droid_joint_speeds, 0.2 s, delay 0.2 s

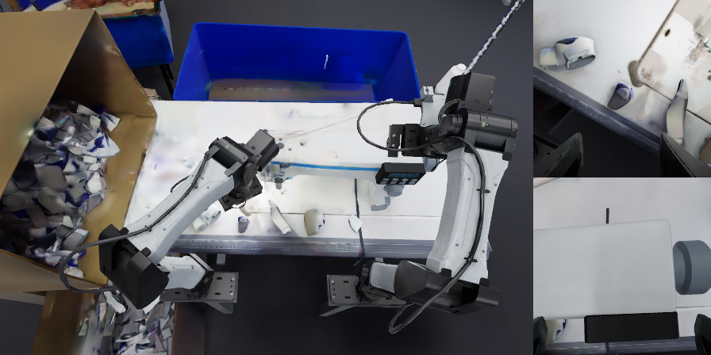R joints -14 76 99 -83 -6 -10, 274 -279 321, 50 -2 -86, -3 -100 1, 98. L joints -37 76 72 -82 -12 -68, 197 124 188, 19 12 -97, 52 -85 -1, 53. Camera -124 38 889, 47 1 -88, 3 -100 0

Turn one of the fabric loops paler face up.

[0.00, 0.00, 0.00, 0.00, 0.00, 0.00, 0.00, -0.84, 0.69, -0.13, 0.40, -0.48, -0.92, 0.47]
